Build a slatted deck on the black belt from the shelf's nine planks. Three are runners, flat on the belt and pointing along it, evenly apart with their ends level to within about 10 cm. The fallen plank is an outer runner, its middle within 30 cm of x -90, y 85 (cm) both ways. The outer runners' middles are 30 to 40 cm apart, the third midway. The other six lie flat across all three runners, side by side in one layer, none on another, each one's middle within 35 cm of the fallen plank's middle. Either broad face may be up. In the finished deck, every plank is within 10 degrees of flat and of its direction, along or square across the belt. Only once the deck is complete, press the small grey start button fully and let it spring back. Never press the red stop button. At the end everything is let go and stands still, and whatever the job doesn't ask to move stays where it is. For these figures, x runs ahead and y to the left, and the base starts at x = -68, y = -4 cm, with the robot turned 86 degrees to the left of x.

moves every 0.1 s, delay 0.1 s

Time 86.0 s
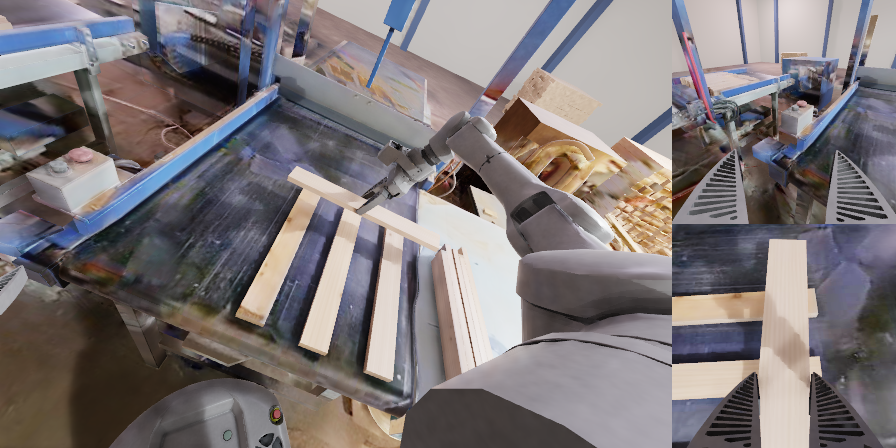C544 R564633410466594509526501596067e597556317 L412607294466538586593500536119e471552142 E471551

R481515516501495502490
R488513511502498502490
R495518503
R497519499
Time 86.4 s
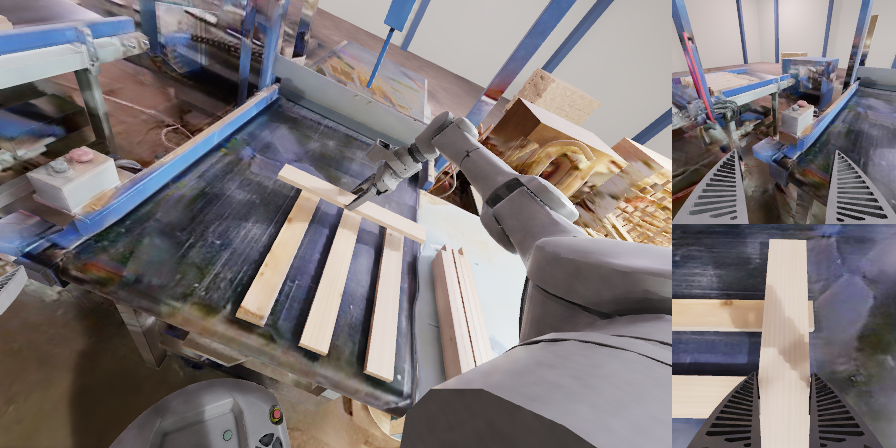C544 R559639415464593508521499598067e588557323 L412607294466538586593500536119e471552142 E471551

R498517499e498499502
R499514499e499497502
R500501507
R499502505
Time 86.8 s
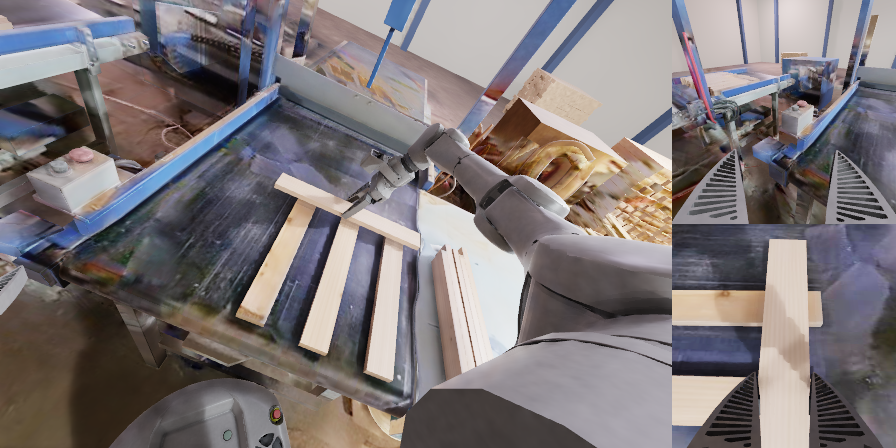C544 R558646414464593507521500598067e587558323 L412607294466538586593500536119e471552142 E471551

R497502502
R498502501
R498504501
R498506501
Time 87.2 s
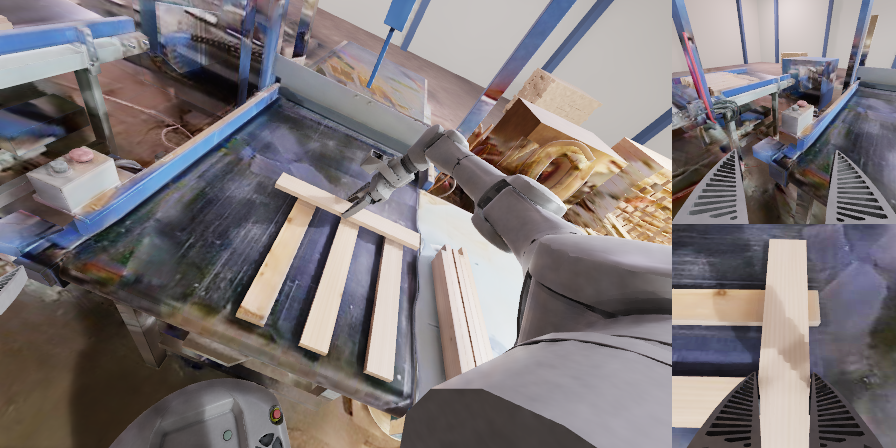C544 R558647415464593508521500598067e586559323 L412607294466538586593500536119e471552142 E471551

R498507500e500496502
R499504500e502494502
R500493506
R500495504
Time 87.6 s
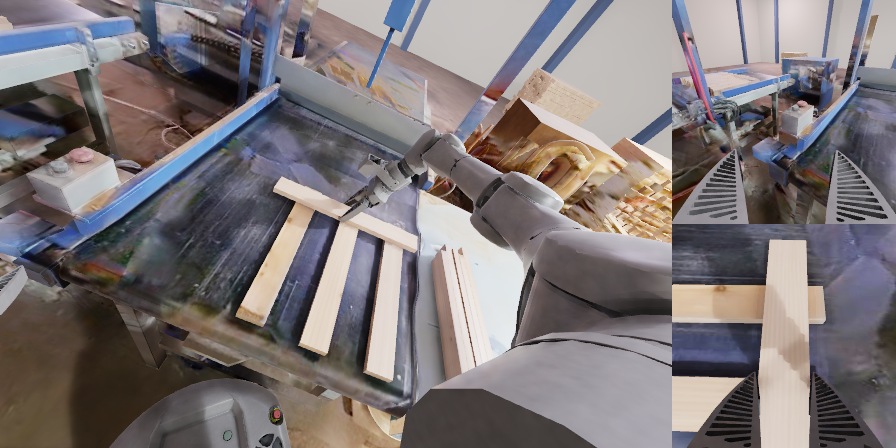C544 R558650414464593507520500598067e586558323 L412607294466538586593500536119e471552142 E471551

R499498502
R498498502
R498498502
R499498501
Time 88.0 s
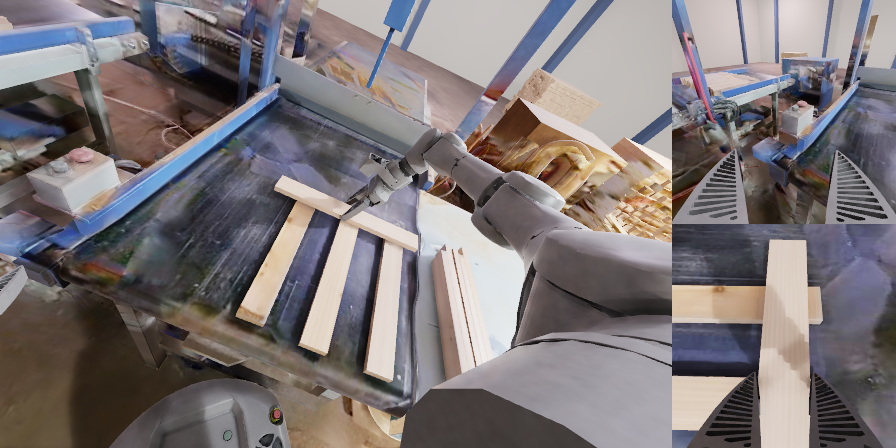C544 R558649415464593508521500598067e586558323 L412607294466538586593500536119e471552142 E471551

hold
hold
hold
hold
R500500500500500500514
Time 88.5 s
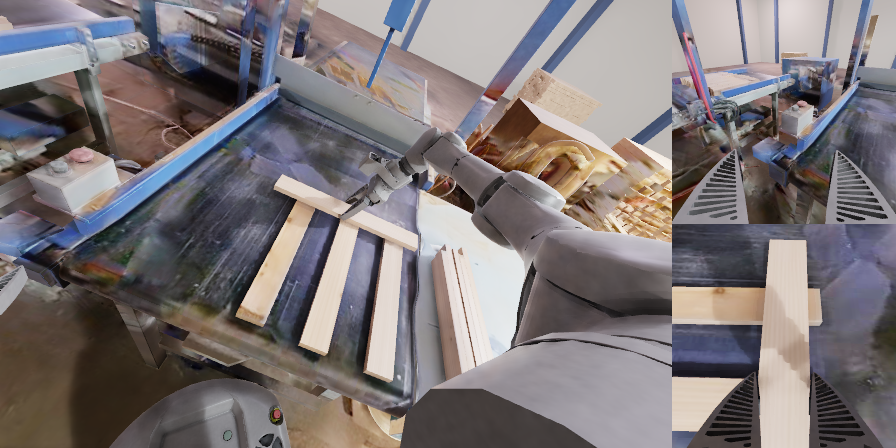C544 R558649415464593508520500598067e586558323 L412607294466538586593500536119e471552142 E471551

R500500500500500500507
R500501500500500500506
hold
hold
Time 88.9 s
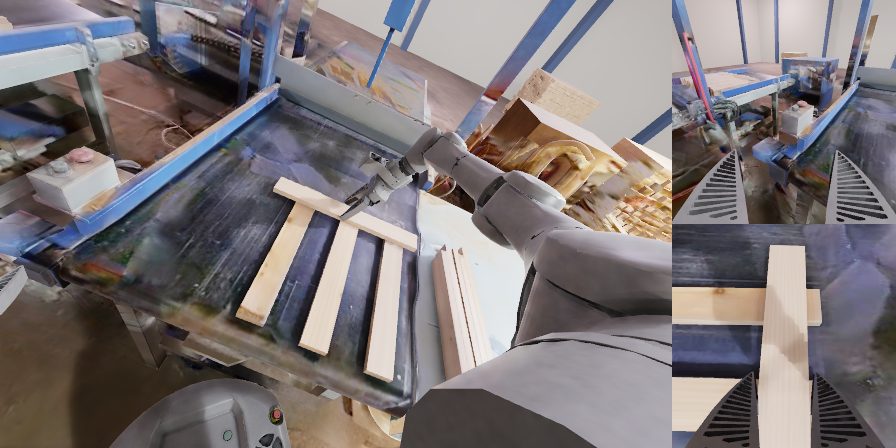C544 R558649415464593508520500598072e587557323 L412607294466538586593500536119e471552142 E471551

hold
R500491500
R500481500
R503466497
R506455495500502501500
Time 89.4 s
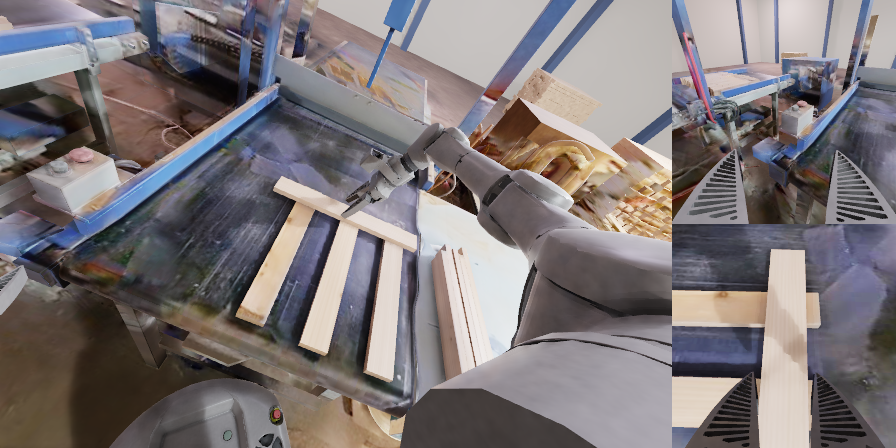C544 R558644415464593508520500598072e590555322 L412607294466538586593500536119e471552142 E471551

R516464489501507502500
R524478482501510502500
R534496474500511501500
R535502472500511502500
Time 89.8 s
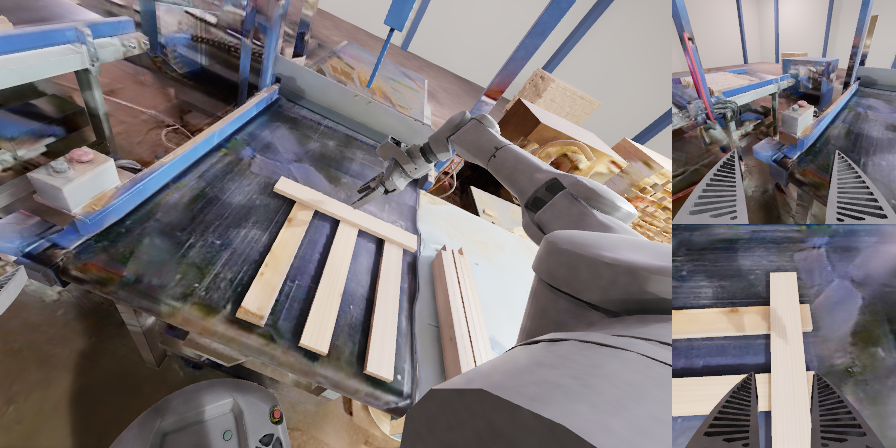C544 R562631411461591513529499596072e602549315 L412607294466538586593500536119e471552142 E471551

R536505471500511502500
R536505472500512501500
R538519458497513501500e522508452
R543525448496515502500e522521442
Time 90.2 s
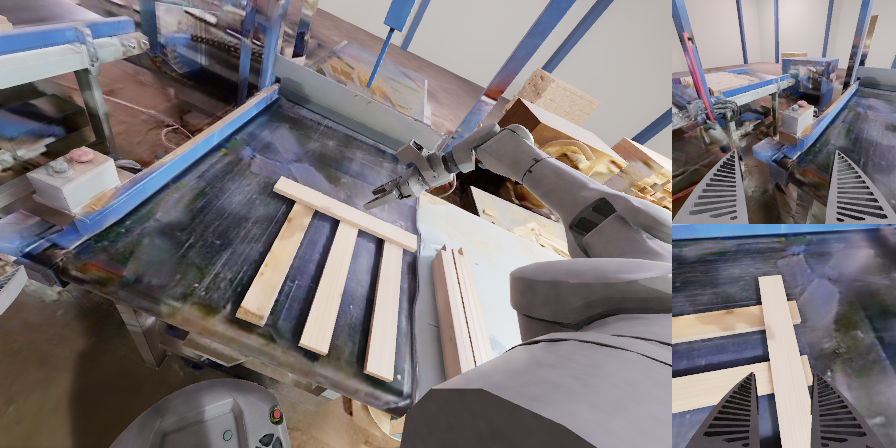C544 R571626407458588522541496591072e612546304 L412607294466538586593500536119e471552142 E471551

R550523443497517502500e522532432
R548522447497515501500e518529440
R550520453496514500500e516523447
R560519451497517500500e517524441
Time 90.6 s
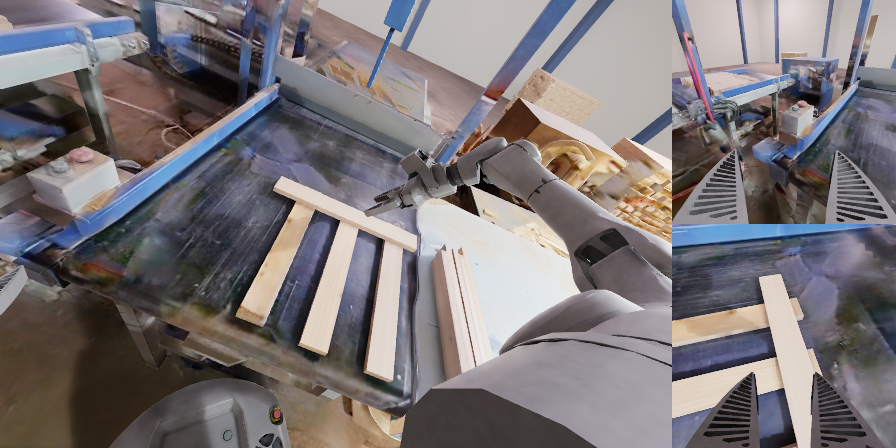C544 R573627402457586526548497588072e615553294 L412607294466538586593500536119e471552142 E471551

R560520449497517501500e515525438
R553523448497517502500e512524440
R537523453497514503500
R529514464499512502500
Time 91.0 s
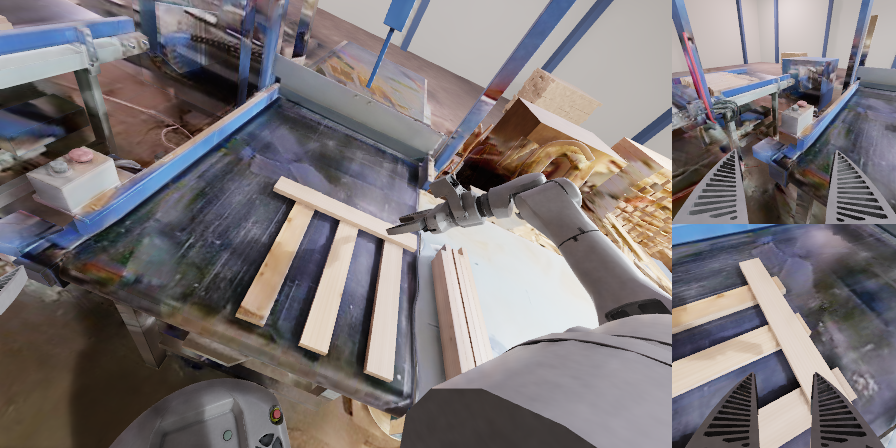C544 R592629388461585536565498576072e620561275 L412607294466538586593500536119e471552142 E471551

R530509468501512502500
R530507469501512502500
R530507470501512502500
R529506471502511502500
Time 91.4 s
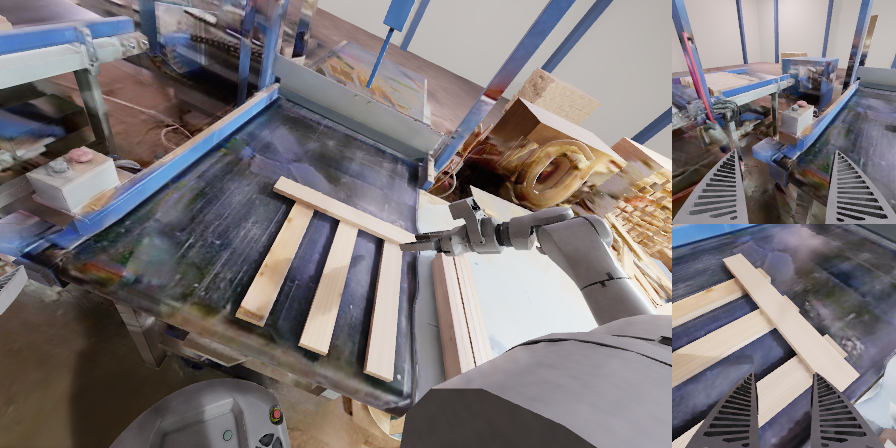C544 R603631377464582544577499564072e620567258 L412607294466538586593500536119e471552142 E471551

R530506471502512502500
R530505471502512502500
R530504471502512502500
R529504471502512502500
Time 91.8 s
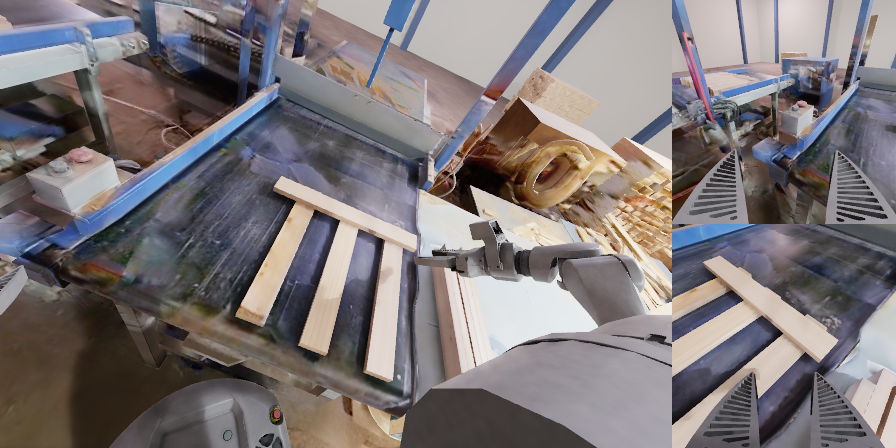C544 R615632368470579553586499551072e617571244 L412607294466538586593500536119e471552142 E471551

R528503472502512502500
R529503472503512502500
R529503472503512501500
R529502472503512501500
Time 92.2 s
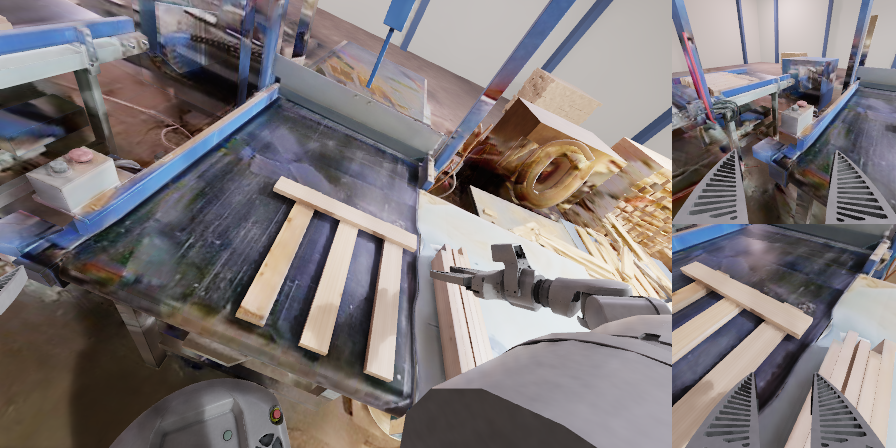C544 R627632358477576561593499536072e611574232 L412607294466538586593500536119e471552142 E471551

R528501473503511501500
R528502473503511501500
R528502473503512501500
R529501472503512501500
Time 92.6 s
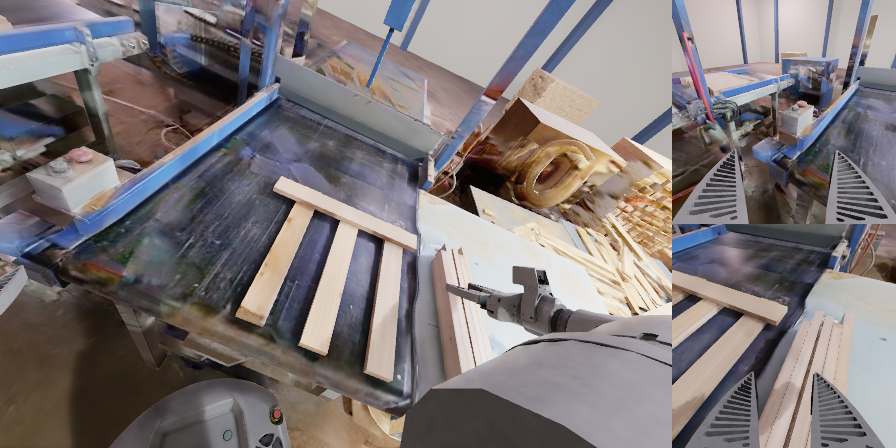C544 R638632348486573567598500521072e604576222 L412607294466538586593500536119e471552142 E471551

R529501473504512500500
R528501474504512500500
R526500476504511500500
R523500479503510500500
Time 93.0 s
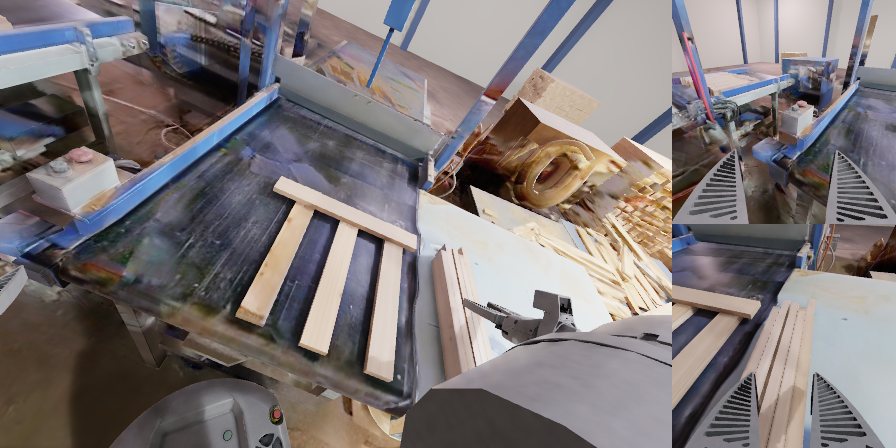C544 R650633338497569572600499504072e596578215 L412607294466538586593500536119e471552142 E471551

R517500484502507500500e490500491
R514499488502506500500e492499493
R515500487501505500500
R513500487501505500500
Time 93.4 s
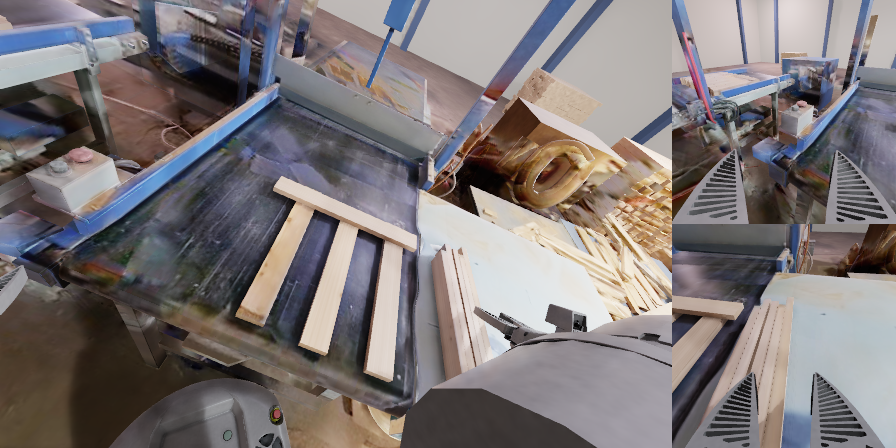C544 R656633332504567574600500494072e591579212 L412607294466538586593500536119e471552142 E471551

R510500490501504499500
R508499493501503499500
R506498496
R506499496501502500500
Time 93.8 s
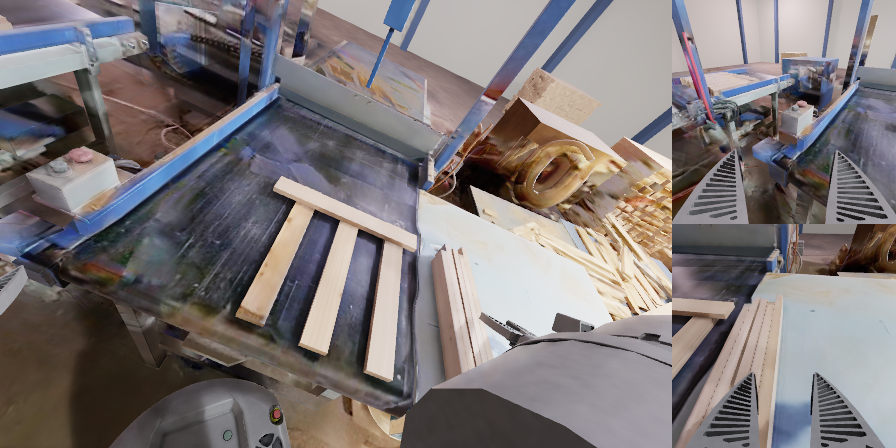C544 R659633329508566575599500490072e589579211 L412607294466538586593500536119e471552142 E471551

R507499495
R507499495501502500500
R505499495501502500500
R503500497
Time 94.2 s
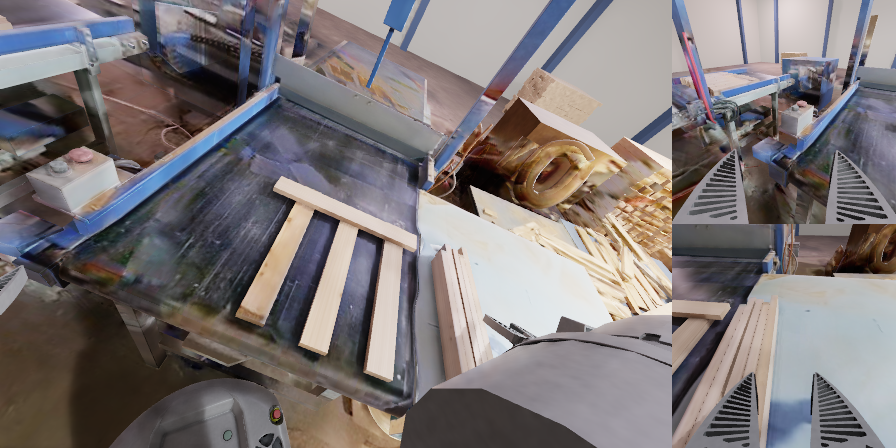C544 R661633327510565575599500487072e588580210 L412607294466538586593500536119e471552142 E471551

R503499498
R503499499
R502499499
R502499500
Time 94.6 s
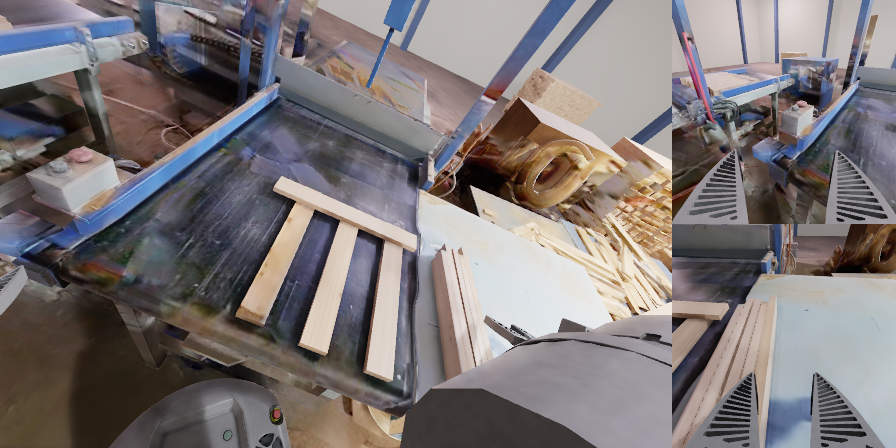C544 R662633327510565575599500487072e588580210 L412607294466538586593500536119e471552142 E471551

R501498500
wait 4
R500504502
R500509505
R499513498
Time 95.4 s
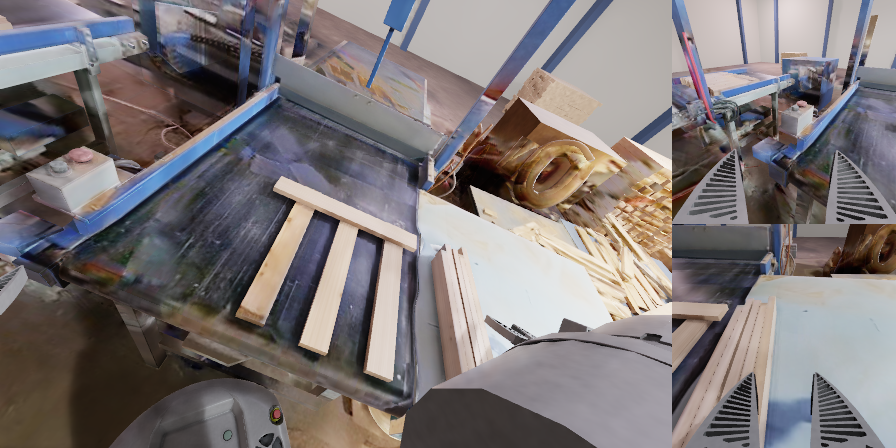C544 R662633327510565576599500486072e587580210 L412607294466538586593500536119e471552142 E471551

R499512491
R503508490
R506504493
R513505492
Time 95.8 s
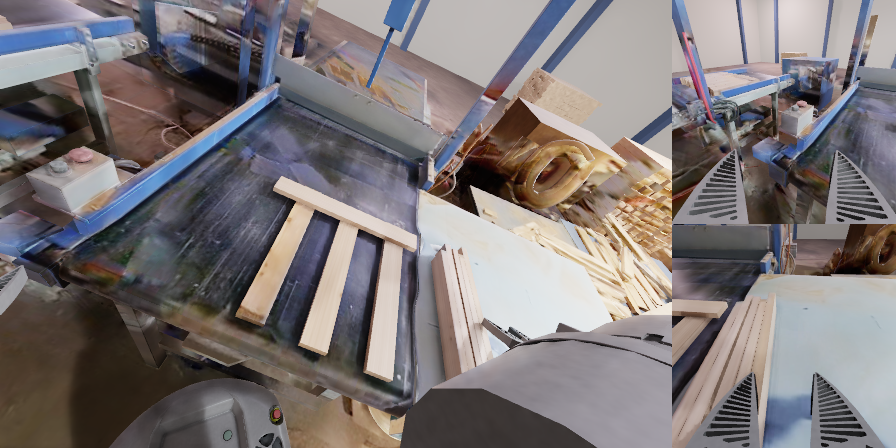C544 R662636326510564576599500487072e586581211 L412607294466538586593500536119e471552142 E471551

R519505491
R520506492
R516506493
R512506493
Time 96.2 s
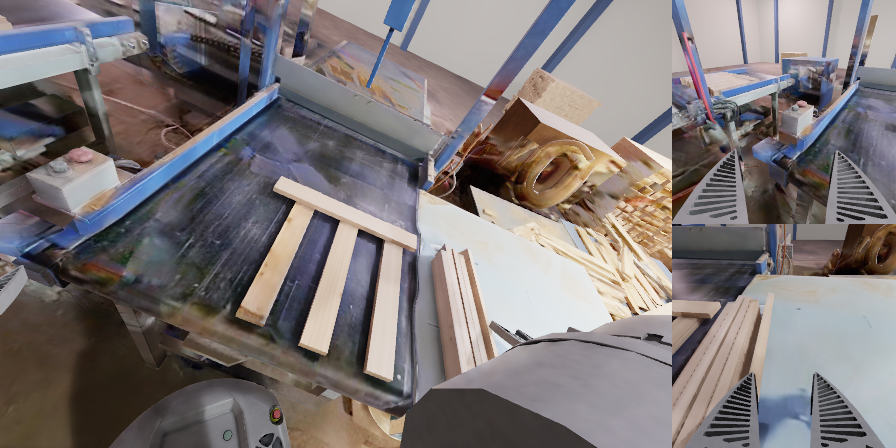C544 R669636325510563577599500486072e590580212 L412607294466538586593500536119e471552142 E471551

R507505494
R509499495
R512493496
R509495497
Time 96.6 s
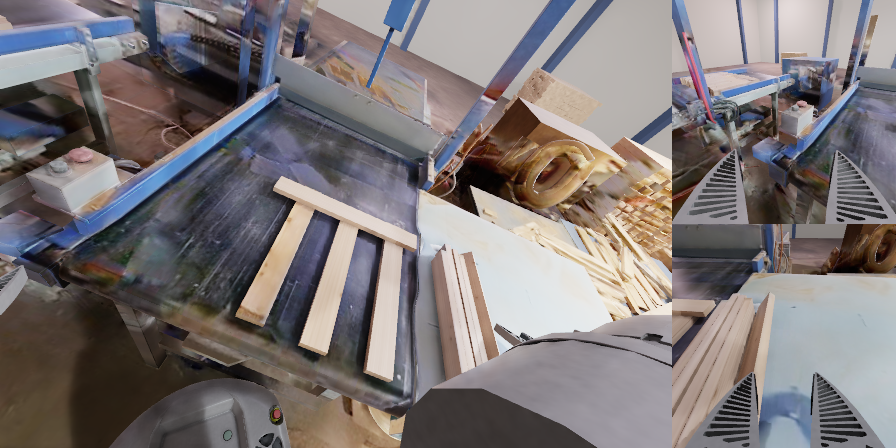C544 R673636324511564576599500486072e592580213 L412607294466538586593500536119e471552142 E471551

R502499498
R500501498
R500501498
R500501498
R500501498
hold
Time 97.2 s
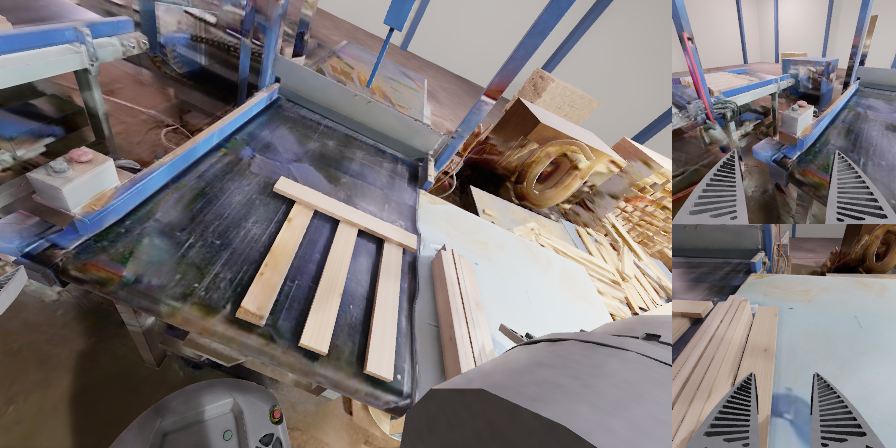C544 R674635324511564576599500486072e594579214 L412607294466538586593500536119e471552142 E471551

hold
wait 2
R498503503497501500540
R497506506494501501540
R493511515488500501529
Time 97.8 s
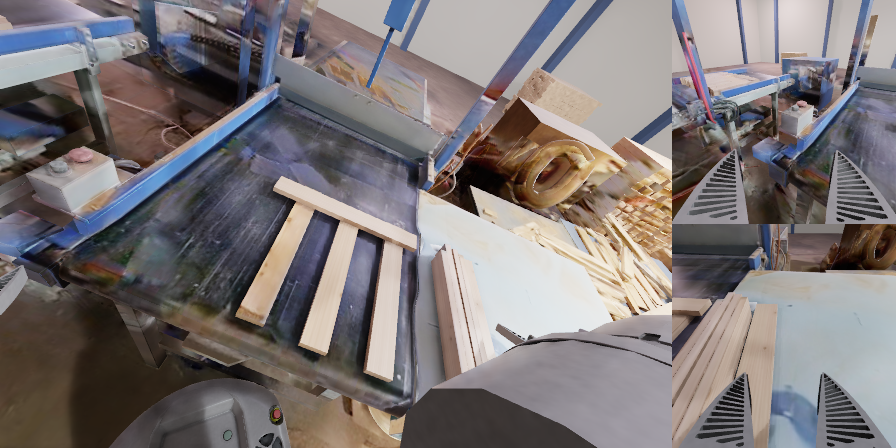C544 R674636324511567574599500485099e596578215 L412607294466538586593500536119e471552142 E471551

R491516522483499502511
R489517527481498503505
R491515525483499502500
R495509518489500501500
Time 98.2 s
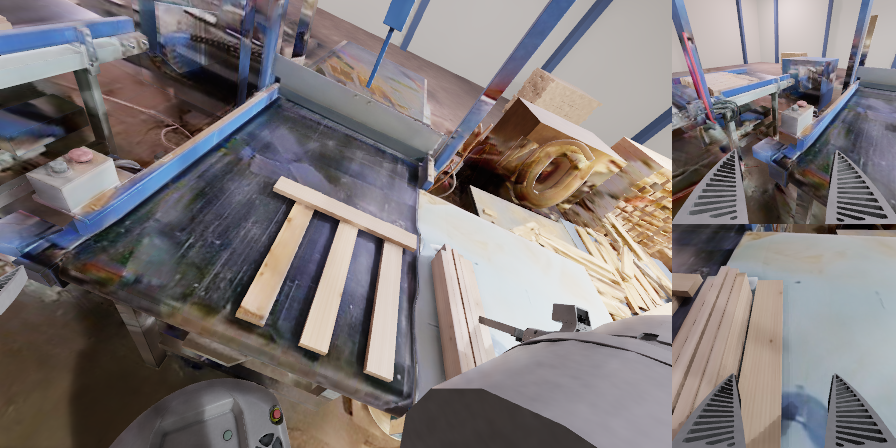C544 R670643331508583556599500486118e606575224 L412607294466538586593500536119e471552142 E471551

R497510512495500500500
R499515507
R500515504499500500500
R501509504e503498502
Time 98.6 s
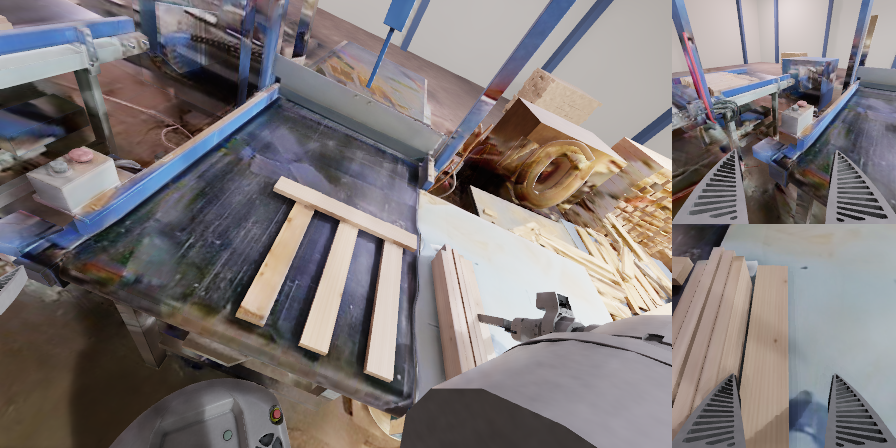C544 R669648334507587549599500486118e611575232 L412607294466538586593500536119e471552142 E471551

R501506504e502497501
R501506501
R503505500
R506503500
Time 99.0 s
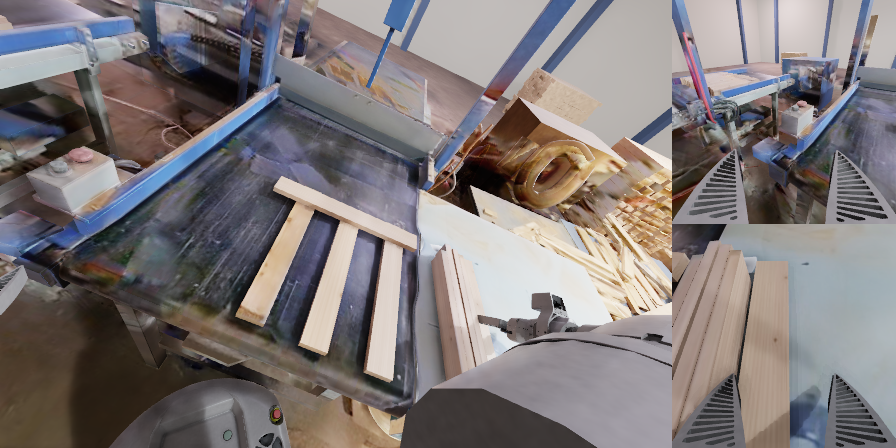C544 R669650335507587549599500486118e611574232 L412607294466538586593500536119e471552142 E471551

R506502500
R501503500
R498504500
R496504500
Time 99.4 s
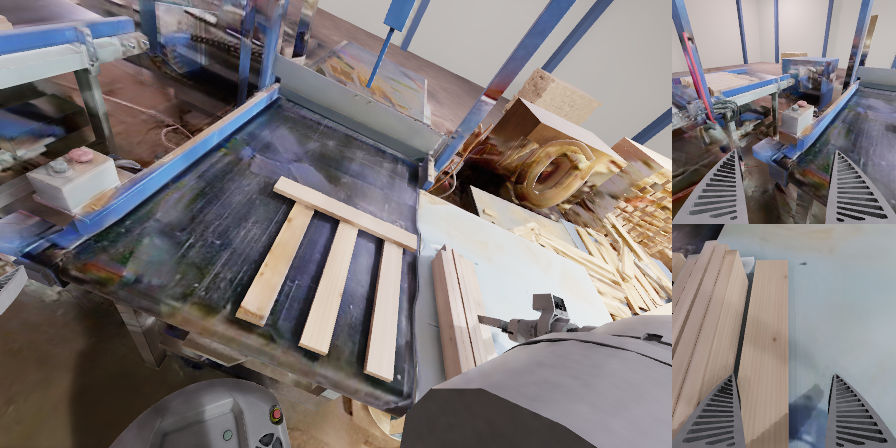C544 R670651335507587549599500486119e611574232 L412607294466538586593500536119e471552142 E471551

R498503500
R499502501
R500502502
R500502501
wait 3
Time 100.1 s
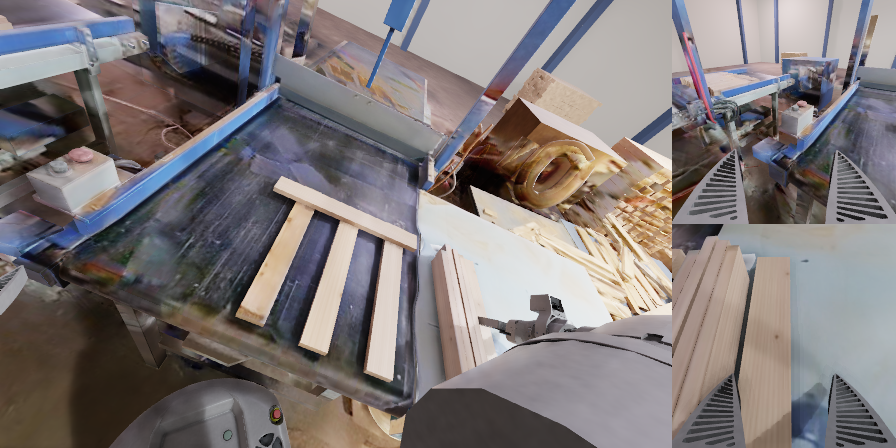C544 R669652335507587549599500486119e611575232 L412607294466538586593500536119e471552142 E471551

hold
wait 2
R500500501500500500460
R500500501500500500460
R501500500500500500460
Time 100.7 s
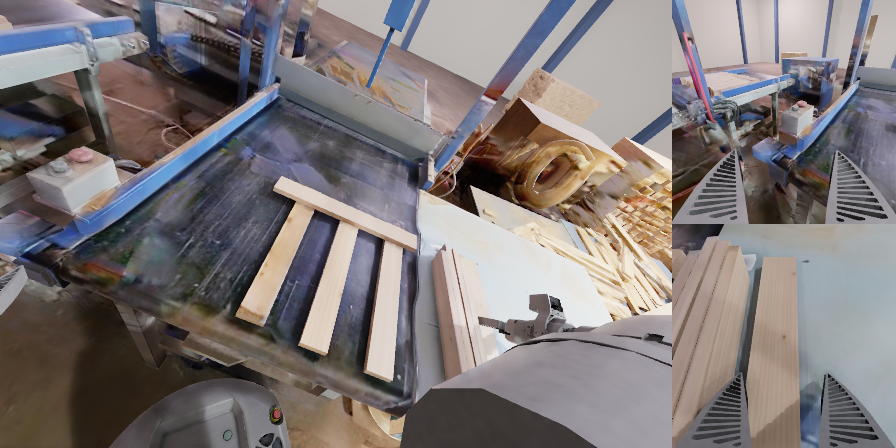C544 R669652335507587549599500486087e611575232 L412607294466538586593500536119e471552142 E471551

R500500500500500500460
R500500500500500500460
R500500500499500500460
R500500500499500500460
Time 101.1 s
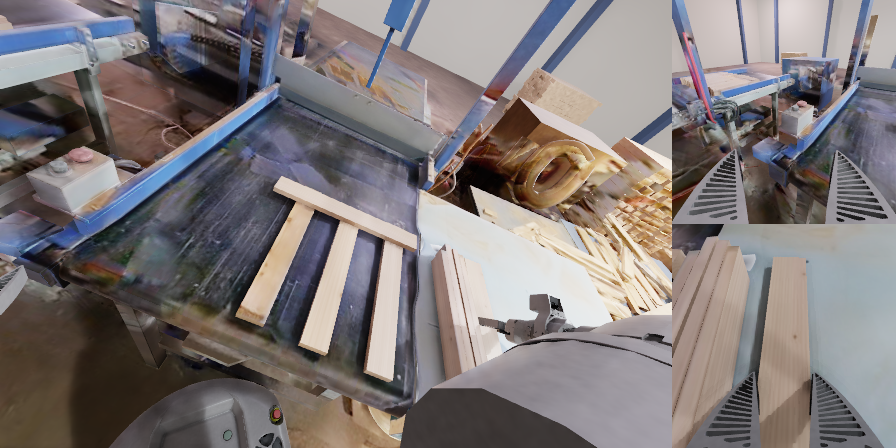C544 R669652335507587549599500486069e611575232 L412607294466538586593500536119e471552142 E471551

R500490500
R500480499
R500464500
R498456500
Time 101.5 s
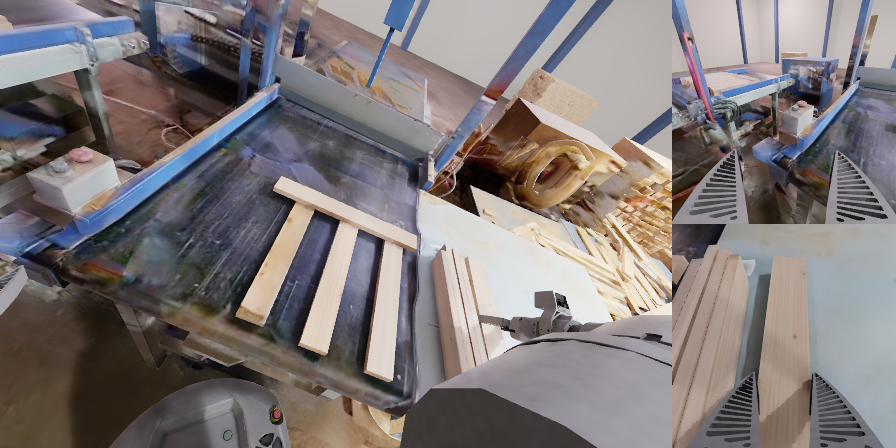C544 R670646335508587549599500485069e612573232 L412607294466538586593500536119e471552142 E471551

R498457500
R497461499
R497478499e509484496
R497493500e505490495
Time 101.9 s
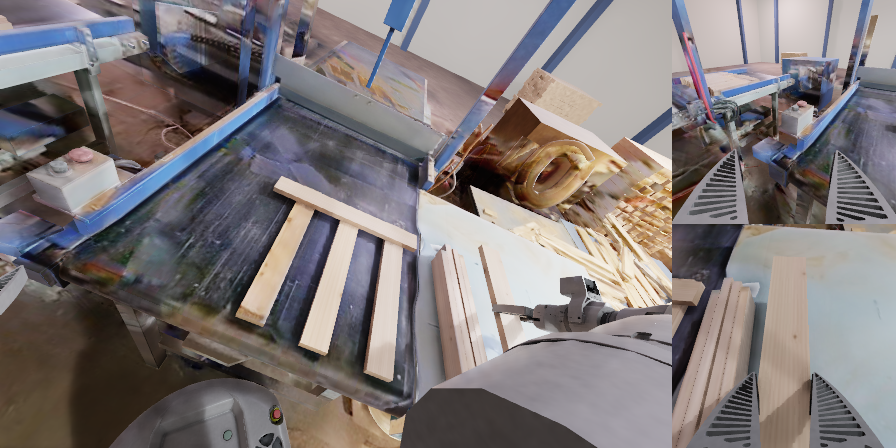C544 R670631335507587549599500485069e616568232 L412607294466538586593500536119e471552142 E471551

R501499498
hold
hold
hold
hold
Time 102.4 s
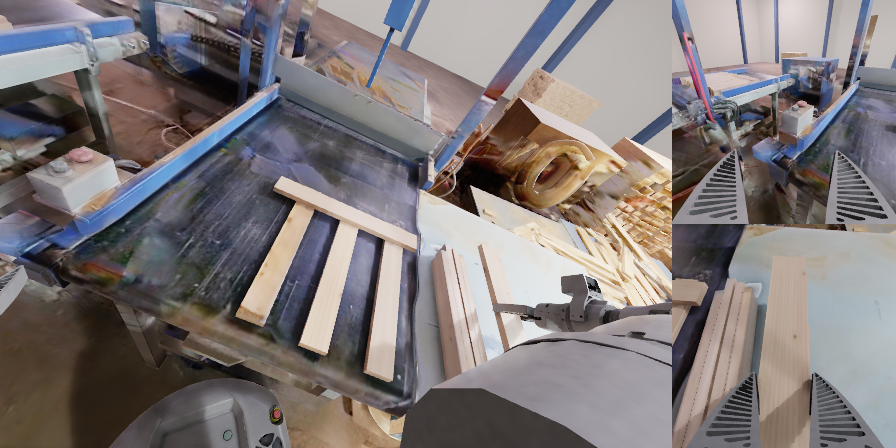C544 R669630335507587548599500486069e618565231 L412607294466538586593500536119e471552142 E471551

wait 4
R492500506501496500490
R483500510501493500490
R472501514500490500490
R467501516499488500490
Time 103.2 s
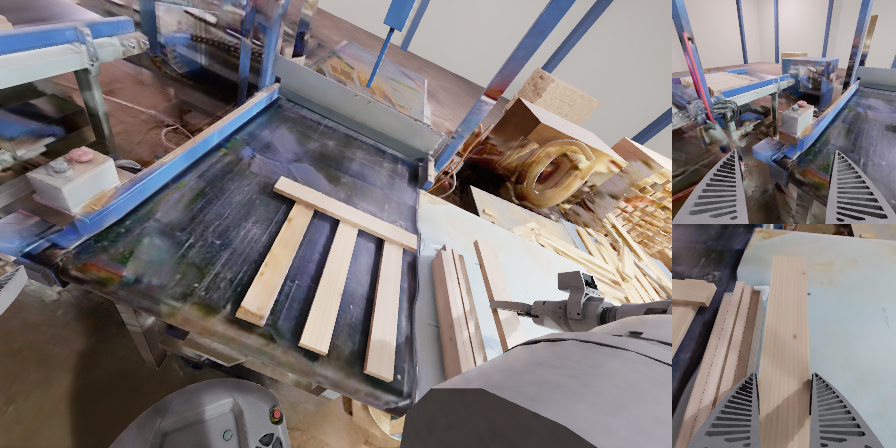C544 R665629337505587550600499492069e618564231 L412607294466538586593500536119e471552142 E471551

R465501517499487501490e508486500
R466501517499487501490e509485501
R469502516499488499490
R466502517500488500490
